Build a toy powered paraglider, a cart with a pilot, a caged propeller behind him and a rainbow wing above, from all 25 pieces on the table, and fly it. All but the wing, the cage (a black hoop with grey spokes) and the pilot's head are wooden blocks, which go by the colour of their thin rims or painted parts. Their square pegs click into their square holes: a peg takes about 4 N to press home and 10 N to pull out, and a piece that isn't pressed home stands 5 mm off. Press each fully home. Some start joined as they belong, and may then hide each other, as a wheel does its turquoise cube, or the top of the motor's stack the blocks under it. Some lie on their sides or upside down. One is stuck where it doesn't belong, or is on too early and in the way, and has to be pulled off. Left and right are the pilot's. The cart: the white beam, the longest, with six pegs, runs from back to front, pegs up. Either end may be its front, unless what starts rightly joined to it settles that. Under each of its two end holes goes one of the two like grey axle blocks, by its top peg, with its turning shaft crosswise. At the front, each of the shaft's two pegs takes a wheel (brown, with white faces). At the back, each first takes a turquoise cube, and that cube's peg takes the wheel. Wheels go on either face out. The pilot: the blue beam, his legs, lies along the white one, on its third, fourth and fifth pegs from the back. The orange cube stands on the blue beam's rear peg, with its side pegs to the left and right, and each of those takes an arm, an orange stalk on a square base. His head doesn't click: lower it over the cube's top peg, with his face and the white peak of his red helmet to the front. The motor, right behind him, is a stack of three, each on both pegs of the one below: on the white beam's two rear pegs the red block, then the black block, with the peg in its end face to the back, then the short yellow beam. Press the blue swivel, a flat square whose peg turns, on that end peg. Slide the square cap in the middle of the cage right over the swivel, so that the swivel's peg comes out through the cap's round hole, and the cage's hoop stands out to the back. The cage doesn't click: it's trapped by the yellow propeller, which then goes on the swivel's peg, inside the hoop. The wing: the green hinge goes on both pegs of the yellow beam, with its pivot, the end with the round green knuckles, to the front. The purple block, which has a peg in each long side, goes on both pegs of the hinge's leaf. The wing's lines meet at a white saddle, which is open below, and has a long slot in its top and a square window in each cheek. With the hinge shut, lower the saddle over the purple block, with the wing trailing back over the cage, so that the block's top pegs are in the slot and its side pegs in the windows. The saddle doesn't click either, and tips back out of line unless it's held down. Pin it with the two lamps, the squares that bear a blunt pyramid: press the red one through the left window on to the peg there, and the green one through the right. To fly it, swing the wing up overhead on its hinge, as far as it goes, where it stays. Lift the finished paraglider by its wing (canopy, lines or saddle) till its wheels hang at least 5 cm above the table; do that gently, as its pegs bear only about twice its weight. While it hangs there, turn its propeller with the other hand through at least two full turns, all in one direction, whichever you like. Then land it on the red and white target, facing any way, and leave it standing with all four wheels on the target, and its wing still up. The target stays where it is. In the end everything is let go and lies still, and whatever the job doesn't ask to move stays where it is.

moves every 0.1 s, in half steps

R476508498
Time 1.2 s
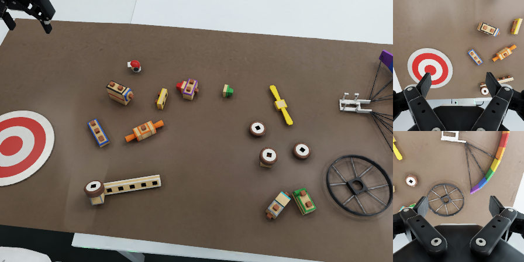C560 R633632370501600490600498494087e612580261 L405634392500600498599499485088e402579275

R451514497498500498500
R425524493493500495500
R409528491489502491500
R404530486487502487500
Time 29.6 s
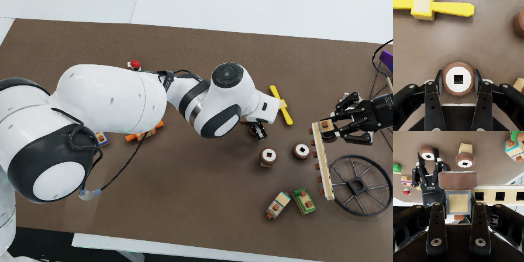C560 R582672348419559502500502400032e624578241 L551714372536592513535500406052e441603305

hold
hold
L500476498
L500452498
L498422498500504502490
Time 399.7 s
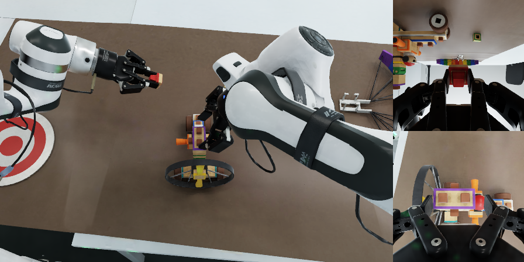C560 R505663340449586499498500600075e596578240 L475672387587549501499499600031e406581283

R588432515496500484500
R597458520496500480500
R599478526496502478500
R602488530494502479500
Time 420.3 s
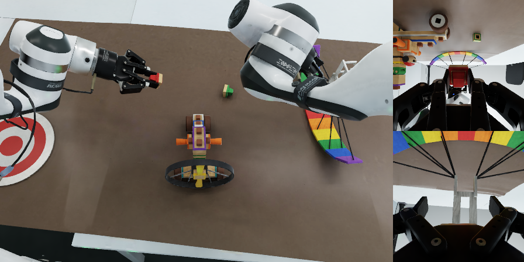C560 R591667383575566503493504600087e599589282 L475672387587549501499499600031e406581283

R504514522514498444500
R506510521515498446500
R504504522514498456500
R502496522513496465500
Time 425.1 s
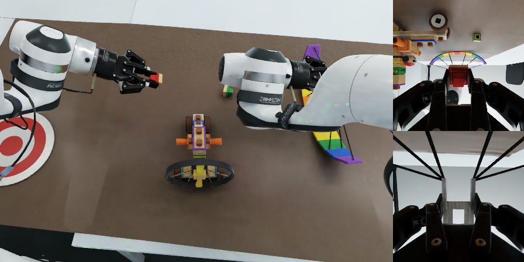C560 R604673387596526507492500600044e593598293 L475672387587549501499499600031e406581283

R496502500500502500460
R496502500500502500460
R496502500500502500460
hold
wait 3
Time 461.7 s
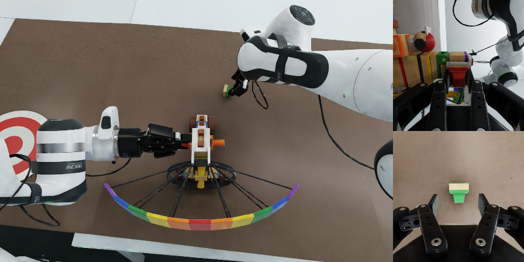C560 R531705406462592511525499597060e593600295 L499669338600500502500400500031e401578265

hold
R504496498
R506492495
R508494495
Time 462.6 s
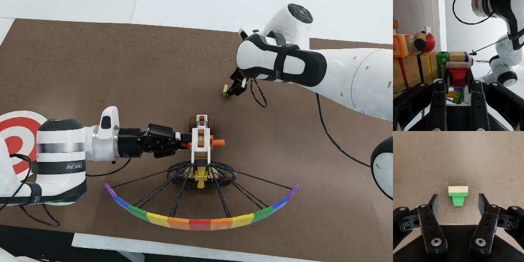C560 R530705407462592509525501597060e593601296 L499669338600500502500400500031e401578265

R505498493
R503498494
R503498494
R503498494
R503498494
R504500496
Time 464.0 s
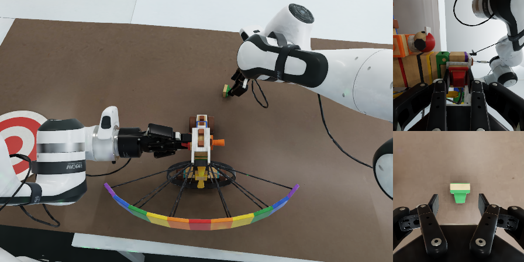C560 R530705406462592509525501597060e593601296 L499669338600500502500400500031e401578265

R492532505
R489536507
R487538511
R483538516
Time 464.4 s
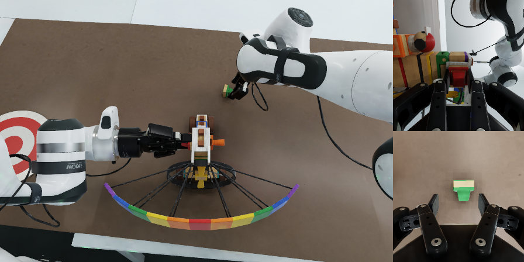C560 R531708404463593508525502597060e593601296 L499669338600500502500400500031e401578265

R484534518
R484534518
R482532518
R482532520
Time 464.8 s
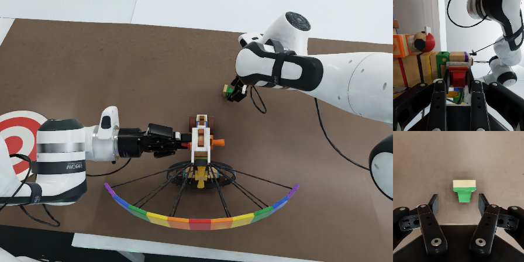C560 R531711404463593508525502597060e592602297 L499669338600500502500400500031e401578265

R484526518
R484520518
R486516520
R486512520
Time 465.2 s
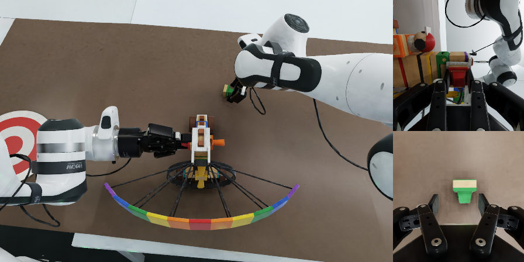C560 R530712404463593508525502597060e592603297 L499669338600500502500400500031e401578265

R486512520
R486512518
R487510515
R491506511
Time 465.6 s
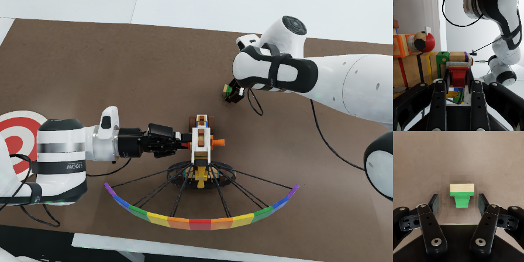C560 R529714406463592509526501597060e592604299 L499669338600500502500400500031e401578265

R495500509502498502460
R498498504502498502460
R500496500500498502460
R502496496500498502460
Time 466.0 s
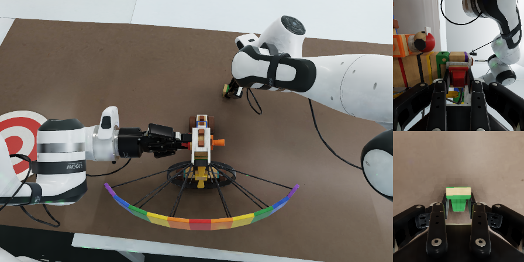C560 R528714407462592510525500597031e591605299 L499669338600500502500400500031e401578265

R502496496500500500469
R502498496498500500469
R502498496498500502469
R502498496
R502498496
R502498496
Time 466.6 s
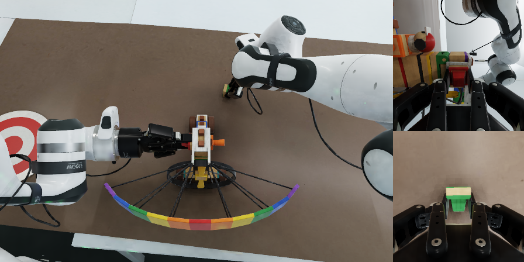C560 R528714407462592510525500597031e591605299 L499669338600500502500400499031e401578265

R502498496
R501498494
R499498494
R499498494
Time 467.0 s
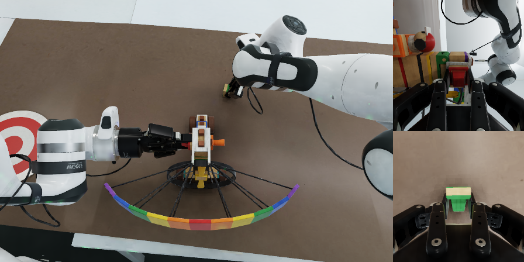C560 R528714407462592510525500597031e592605300 L499669338600500502500400499031e401578265

R499500494
R502498496
R502498496
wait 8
R502474498
R502450496
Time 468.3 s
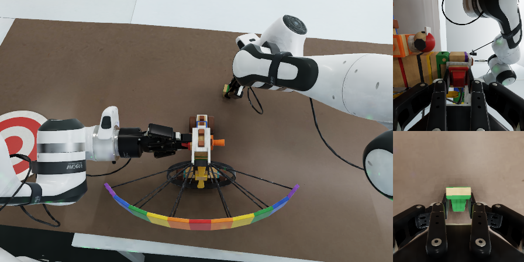C560 R528713406461592509524501597031e592604298 L499669338600500502500400499031e401578265

R507422469500498498490
R513400444502494498490
R517398410502492498490
R523404385502490498490
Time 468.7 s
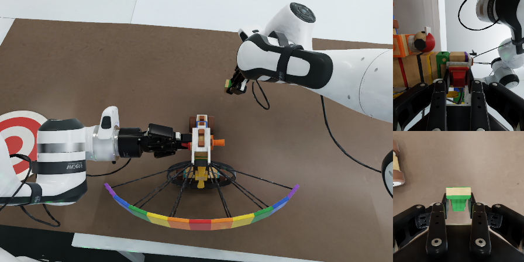C560 R529699400461592508521500598031e594596291 L499669338600500502500400499031e401578265

R524422379500490498490
R525440385500492498490
R522452397500492498490
R519458406502494498490
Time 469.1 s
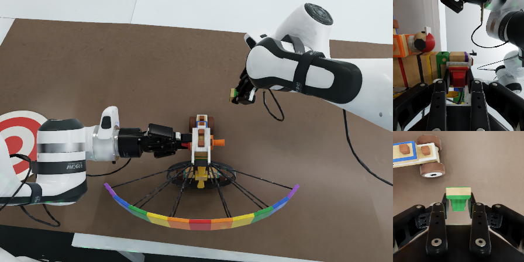C560 R531689383461592506516501599031e597586276 L499669338600500502500400499031e401578265

R515460410502494498490
R513458410502494500490
R511456410502492500490
R511454408504492500490
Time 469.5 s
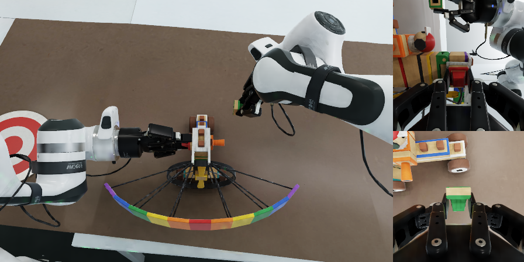C560 R532684369461592504511501599031e599581263 L499669338600500502500400499031e401578265

R509454411504494500490
R503454409504494500490
R499454408504494500490
R495454408504494500490
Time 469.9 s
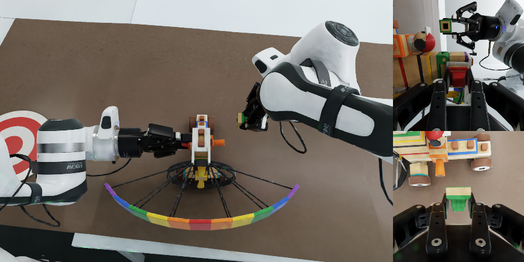C560 R533679355462592502507501600031e602578250 L499669338600500502500400499031e401578265

R485454409504492502490
R475456410504492502490
R471458416504494502490
R476464442
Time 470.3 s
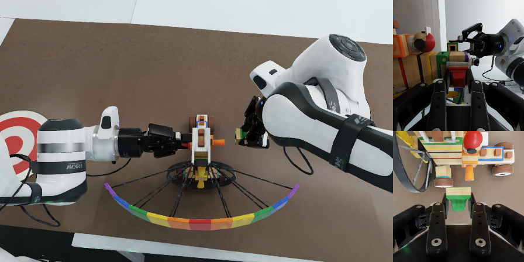C560 R530675342462593501502500600031e604577238 L499669338600500502500400499031e401578265

R468470463
R460476480502502502490
R451478489
R449480493
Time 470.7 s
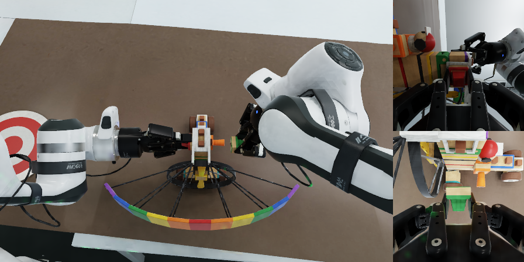C560 R527674336463593500499499600031e605577234 L499669338600500502500400499031e401578265

R456478500
R459478508500506504490
R459478516502506504490
R458478518502506504490
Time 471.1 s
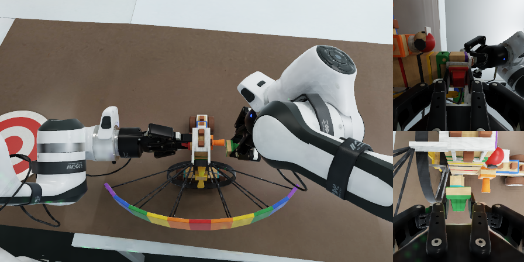C560 R524674334463593500499500600031e604577234 L499669338600500502500400499031e401578265

R456478521502506504490
R452480523502506504490
R454482525502508504490
R458484526502508504490
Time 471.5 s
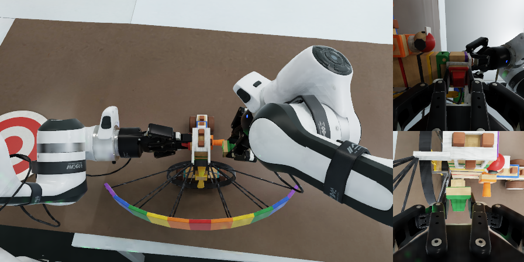C560 R522673333463593500499499600031e604577234 L499669338600500502500400499031e401578265

R465486528500506504490
R467486527500506504490
R469488527500506504490
R469488527500506504490
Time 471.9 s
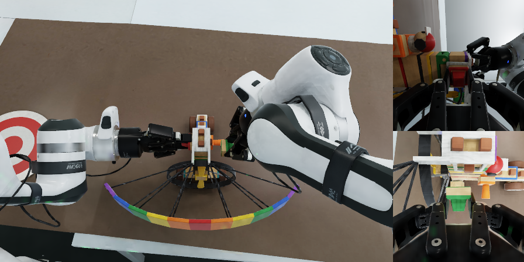C560 R521672334462593501500499600031e604577235 L499669338600500502500400499031e401578265

R472490525
R482496520
R493498513
R501500506
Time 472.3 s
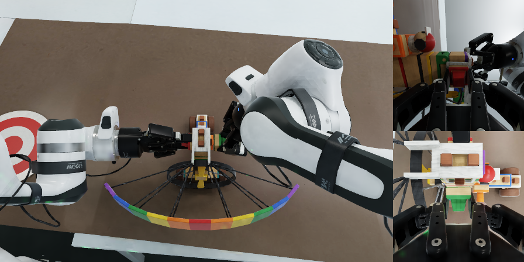C560 R517672337460592501502500600031e603577238 L499669338600500502500400499031e401578265

R506500501
R508498497
R508498495
R508498495
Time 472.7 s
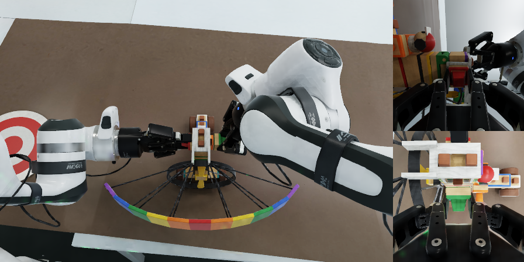C560 R517672337460592501501500600031e603577239 L499669338600500502500400499031e401578265

R506498495
R506498495
R506496495
R506496495
R506496495
R506498495
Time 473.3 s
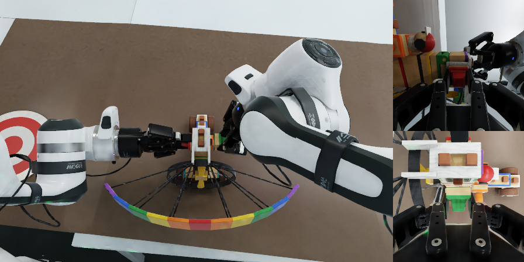C560 R517672337461592501501499600031e603577239 L499669338600500502500400499031e401578265

R506498495
R506500495
R506502495
R504502498
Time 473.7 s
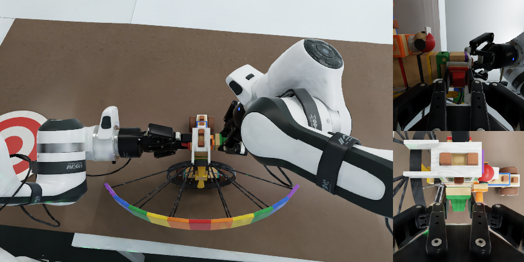C560 R518671337461592502501499600031e603577238 L499669338600500502500400499031e401578265

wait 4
R498500500
R494500501
R494500501
R494500501
R492500501
R492500501
R492500501
R490500501
R490500503
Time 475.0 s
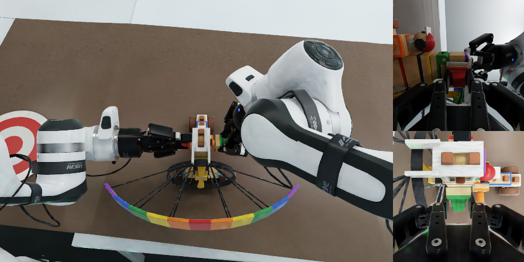C560 R517671336461592501502499600031e603577237 L499669338600500502500400499031e401578265

R492500503
R492500505
R493502507
R495502507
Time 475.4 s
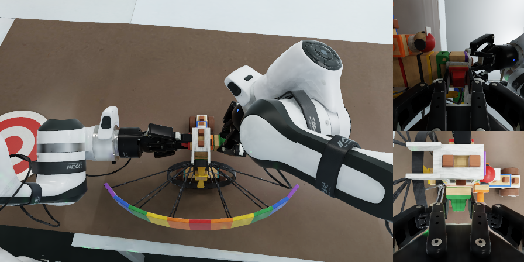C560 R517671336461592502502499600031e603577237 L499669338600500502500400500031e401578265

R494504505
R494504505
R492504505
R492504505
R494504505
R494506505
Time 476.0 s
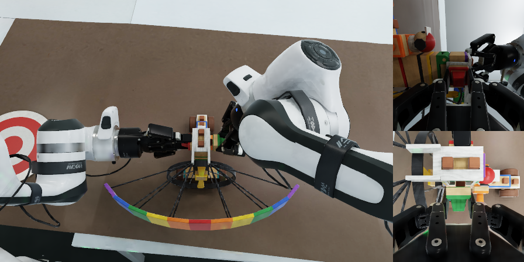C560 R516671336461592502502499600031e603577238 L499669338600500502500400500031e401578265

R494506505
R494504505
R494502503
R496500500
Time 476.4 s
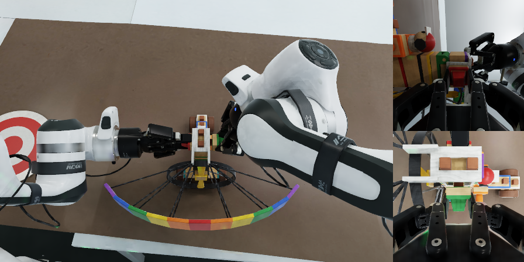C560 R516672337461592502502499600031e603577239 L499669338600500502500400500031e401578264

R496500500
R494500499
R492500499
R494500499
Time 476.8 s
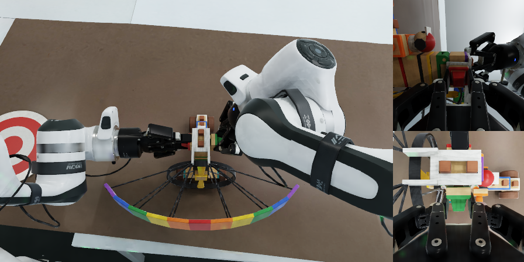C560 R515671337461592501502499600031e602577239 L499669338600500502500400500031e401578264

R496500498
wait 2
R490500497 L506498499
R480498496 L512496497
R469496495 L518496496500502500490
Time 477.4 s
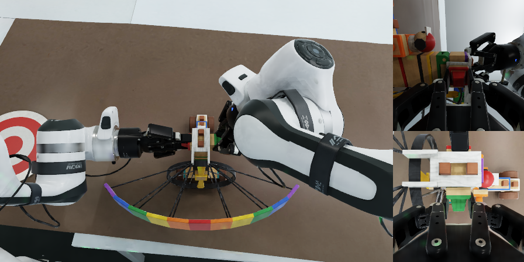C560 R514671337462592502502499600031e602577240 L499669338600500502500400500031e401578264

R461496494500498502490 L522494496
R453494493 L527494493500504500490
R449492493 L531492493
R451492493501496506490 L533492493
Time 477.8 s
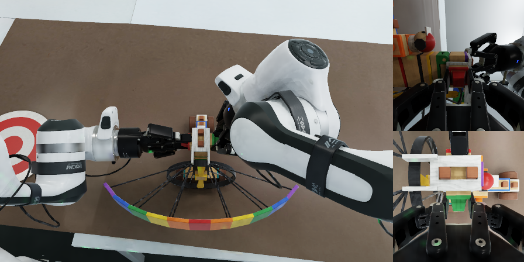C560 R513671337463593502502498600031e602577240 L499669338600500502500400500031e401578264

R451492491499496506490 L533492493
R451494491499496506490 L533492493
R451494491499496506490 L533492493
R451494491499496506490 L533492493
R451494491499496506490 L533492491
R461494492499496506490 L527494493
R469496493499498506490 L521494494
R475496494499498506490 L518496496
R481498496499498506490 L516496496
R488498497 L512498497500502500490
R494500499 L508498497
R498500498 L504498500
R500500500 L502500500
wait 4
R500500500498498504517
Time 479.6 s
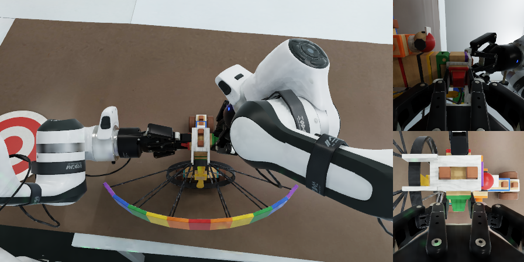C560 R513671337462593502502499600031e602577240 L499669338600500502500400500031e401578264

R502500500500498502517
R502500498500498502517
R502500498500498500510
hold
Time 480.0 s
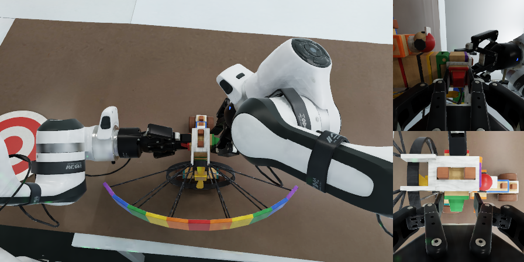C560 R513671338461592501501499600048e602577241 L499669338600500501500400499031e401578264

R502502496
R502502496
R504502498
R504502498
R504500498
hold
R508474499
R514448499
R527424505500504502500
R539402512499510506500
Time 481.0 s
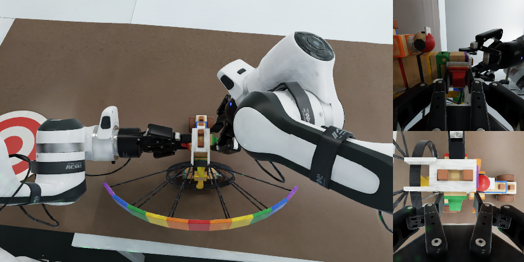C560 R513667338460592501501500600048e603577240 L499669338600500501500400499031e401578264

R541414510499510506500
R550432521497516512500 L502498502494500499490
R558450534496522517500 L502498504488500499490
R563462544494526521500 L502496504486500499490
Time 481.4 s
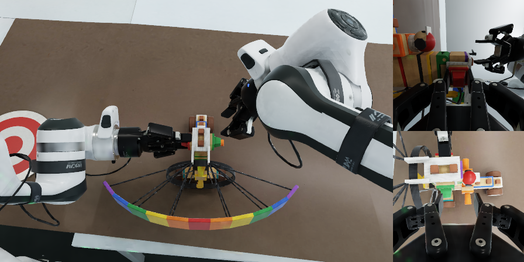C560 R520658344454589504509501600048e605577237 L499669338600500501500400502031e401578265

R572474553492526523500 L500496504484500500490
R574480555490526525500 L500496504482500500490
R572486555490524523500 L500496504482500500490
R568492557490524525500 L500496504480500500490
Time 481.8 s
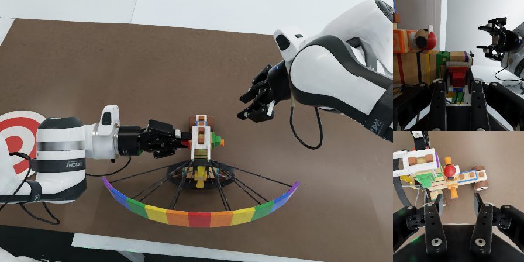C560 R530656353445583507522507597048e607577239 L499668339600500501500401511031e401578265

R564498560488524525500 L501496506478500500490
R561504562488522525500 L501496506478500500490
R561510566486522525500 L501496506476500502490
R559512570486522525500 L501496506476500502490
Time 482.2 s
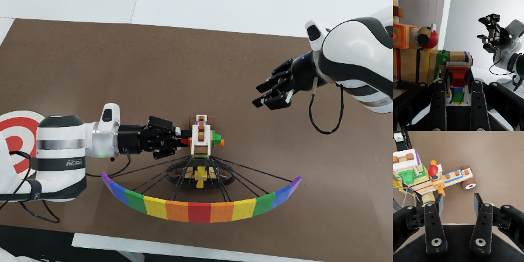C560 R539656361437577510532514594048e608577241 L499668339600500501500402521031e401578265

R557510571486520525500 L501496506476500502490
R556506575485518528500 L501498508474500501490
R556506579485518528500 L501498510470500501490
R554506581485518528500 L501498510470500501490
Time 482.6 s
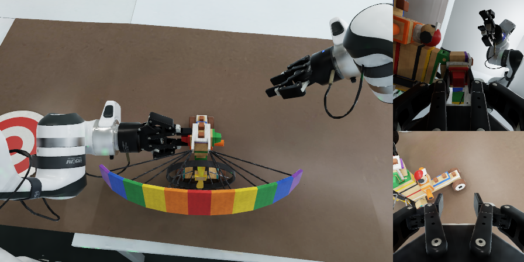C560 R548659370429569513539524589048e609577248 L499667340600500501500406534031e401578265

R555508585485518528500 L501498512466500501490
R555510585485518530500 L501498512464500502490
R548508576486514525500 L501498510466500501490
R541508568490510521500 L501500512462500502490
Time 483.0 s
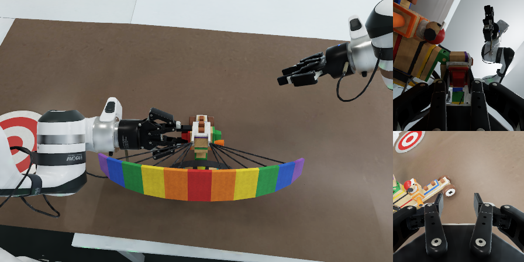C560 R558662381421560516545537581048e608579258 L499667342600501500500414552031e402578266

R536504561492506517500 L499500514456500502490
R521498544495502513500 L500500516448500501490
R511494529497500508500 L500502518446500501490
R502490518 L500504518444500502490
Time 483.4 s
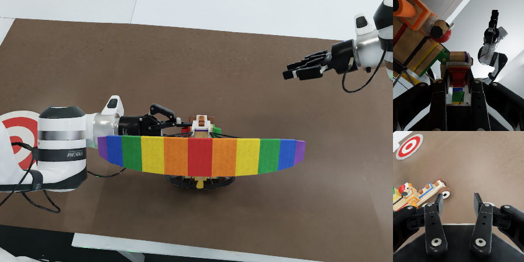C560 R562663387419557516545541579048e608581265 L499666343600501499501428569031e402578267

R497488512 L500504518444500502490
R499486508 L500506518446500501490
R499488508 L500508516448500501490
R501492508 L499508514450500501490
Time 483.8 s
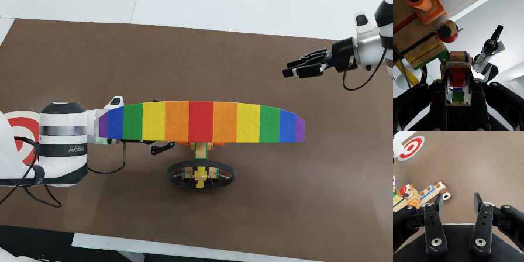C560 R561662387419556516544541580048e608581265 L500667346600502499502450587031e403578270

R501496506 L499508514452500501490
R500500504 L499510512456500500490
L499510512458500500490
L499510510462500500490
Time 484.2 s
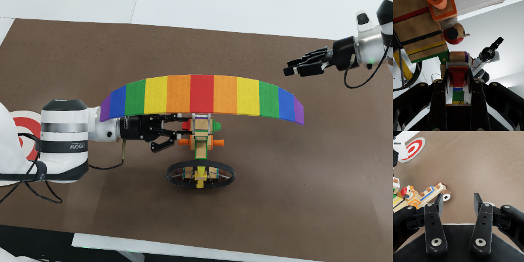C560 R562662388418555516543542580048e608581266 L500668348600502498502475597031e404579272

L499510510464500500490
L499510508466500499490
L501510508470500499490
L501510506472500501490
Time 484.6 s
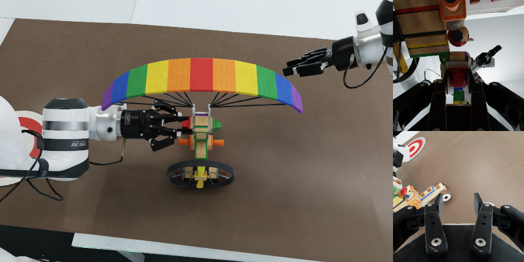C560 R562662388418555515543542580048e608581266 L500668349600501498502490599031e405579274

L501510506474500501490
L500508504482500502490
L500506502490500501490
L500506502
